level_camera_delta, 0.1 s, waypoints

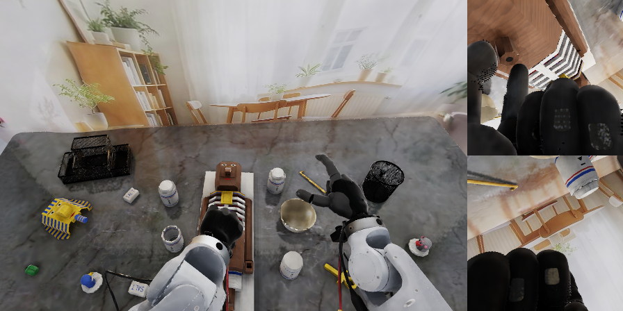R 203 588 408, -80 34 50, -51 8 -86, 95, tips -70 -83 215, -52 -215 208, -6 -114 116, 1 -118 100, 4 -112 83. L -17 621 268, 17 99 -1, 5 0 100, 23, tips -13 153 194, -4 173 185, -13 134 98, -5 130 90, 3 129 80. Camera 714, 0 75 66, 100 0 0

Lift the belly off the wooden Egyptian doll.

L500508500501500499498i500500500
